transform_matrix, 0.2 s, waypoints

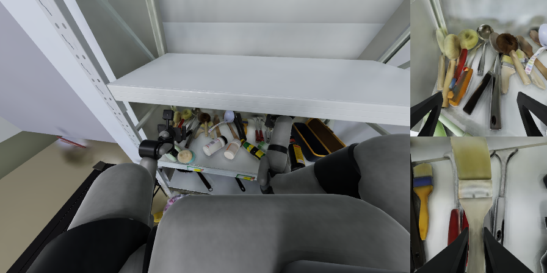R 597 -341 120, 61 -21 -76, -33 -94 0, 18. L 523 205 158, 90 -14 -41, -14 -99 1, 89. Base. Camera 65 59 563, 70 -1 -72, -1 -100 0
right matrix: 0.715 -0.335 0.614 0.597 -0.257 -0.942 -0.215 -0.341 0.650 -0.004 -0.760 0.120; gripper: 0.018
left matrix: 0.404 -0.145 0.903 0.523 -0.051 -0.989 -0.136 0.205 0.913 0.009 -0.407 0.158; gripper: 0.089
base: 0.000 0.000 0.000

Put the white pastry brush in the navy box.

right matrix: 0.719 -0.318 0.618 0.584 -0.247 -0.948 -0.200 -0.369 0.650 -0.009 -0.760 0.118; gripper: 0.000
left matrix: 0.405 -0.146 0.903 0.523 -0.052 -0.989 -0.136 0.205 0.913 0.009 -0.408 0.158
